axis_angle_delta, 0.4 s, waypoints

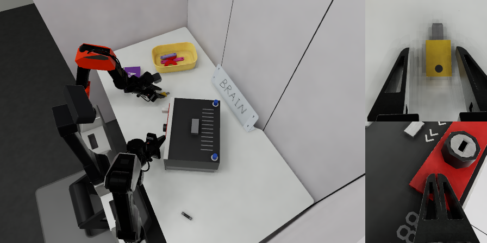R 272 -57 101, 80 44 -40, 12 54 84, 0. L 375 228 23, 75 -2 -66, -2 -100 0, 43. Camera 107 -571 1157, 23 45 -86, 90 -45 0

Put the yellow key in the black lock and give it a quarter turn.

right position: 0.0 0.0 0.0
left position: -0.1 -0.6 -1.3; rotation: -0.07 0.38 -0.92 1.1; gripper: 4.4
